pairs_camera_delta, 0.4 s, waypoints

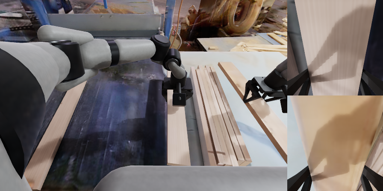R 419 17 536, -6 62 79, -100 -1 -7, 67. L 132 16 592, 6 71 71, -99 -3 12, 67. Base. Camera 505, 0 -70 -71

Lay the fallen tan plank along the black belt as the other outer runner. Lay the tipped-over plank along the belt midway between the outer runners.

R: position x=+0 y=-1 z=-2 rotation rx=-0.1 ry=+0.1 rz=-0.3 grip=-41 | L: position x=+1 y=-1 z=-2 rotation rx=+0.1 ry=+0.2 rz=+0.1 grip=-41 | base forward=+0 left=+0 turn_left=+0.0
